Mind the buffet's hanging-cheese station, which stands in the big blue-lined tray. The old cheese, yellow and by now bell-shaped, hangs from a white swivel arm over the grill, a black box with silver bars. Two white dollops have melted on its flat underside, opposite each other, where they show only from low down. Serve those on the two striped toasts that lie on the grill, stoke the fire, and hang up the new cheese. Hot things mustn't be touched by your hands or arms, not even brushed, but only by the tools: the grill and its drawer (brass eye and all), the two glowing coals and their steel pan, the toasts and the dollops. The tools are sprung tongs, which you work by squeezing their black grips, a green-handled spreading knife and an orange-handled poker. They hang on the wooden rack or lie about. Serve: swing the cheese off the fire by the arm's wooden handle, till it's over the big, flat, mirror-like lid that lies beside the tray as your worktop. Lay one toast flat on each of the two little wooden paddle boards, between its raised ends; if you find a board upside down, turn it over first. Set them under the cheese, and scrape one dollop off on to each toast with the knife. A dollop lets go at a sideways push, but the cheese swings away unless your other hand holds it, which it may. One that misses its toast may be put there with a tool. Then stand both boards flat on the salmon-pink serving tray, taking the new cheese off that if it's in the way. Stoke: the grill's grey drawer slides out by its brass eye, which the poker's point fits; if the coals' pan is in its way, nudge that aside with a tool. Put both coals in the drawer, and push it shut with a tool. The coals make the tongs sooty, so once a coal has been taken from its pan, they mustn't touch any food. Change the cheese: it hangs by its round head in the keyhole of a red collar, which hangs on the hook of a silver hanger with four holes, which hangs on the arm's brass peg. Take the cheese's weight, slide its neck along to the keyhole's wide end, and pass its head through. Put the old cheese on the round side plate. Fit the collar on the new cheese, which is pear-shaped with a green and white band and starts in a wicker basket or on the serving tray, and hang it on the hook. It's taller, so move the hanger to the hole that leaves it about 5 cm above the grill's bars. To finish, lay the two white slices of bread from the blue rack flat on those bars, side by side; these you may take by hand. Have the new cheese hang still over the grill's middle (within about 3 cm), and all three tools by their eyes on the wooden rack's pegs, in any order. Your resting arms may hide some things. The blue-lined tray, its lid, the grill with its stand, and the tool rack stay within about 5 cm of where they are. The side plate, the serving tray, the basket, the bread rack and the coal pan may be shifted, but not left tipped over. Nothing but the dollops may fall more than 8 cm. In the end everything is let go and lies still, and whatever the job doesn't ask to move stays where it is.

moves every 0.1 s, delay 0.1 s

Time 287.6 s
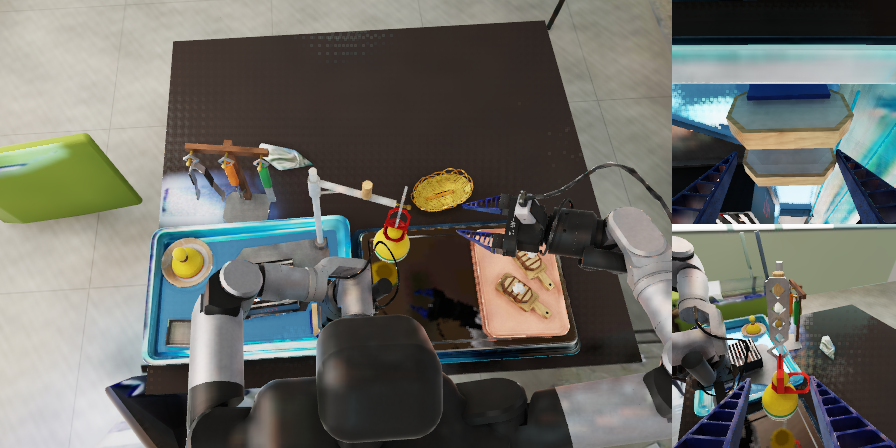C567 R558735350407524527527499596054e625692269 L483827319471596498507500400089e449731311

L500501499500500500489
L499501500500500500489
L499501500500500500489
L499501500500500500489
L499501500500500500494
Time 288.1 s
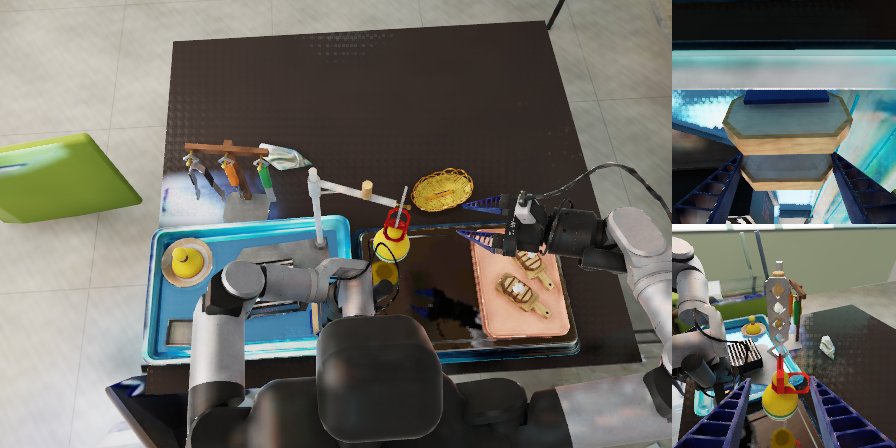C567 R558735350407524527527499596055e625692269 L483827319471596499507500400078e450731311

L499501500500500500494
L500491499500500500494
L500482499500500500504
L501474501
L501472501
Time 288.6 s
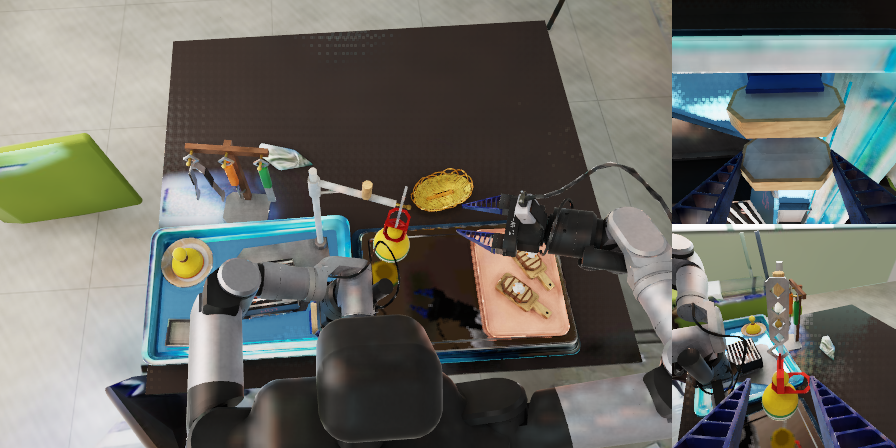C567 R558735350407524527527499596055e625692269 L482821319471596498506500400078e448728311

L502473501
L502475500
L501486500
L501495501e502492501
Le502494501
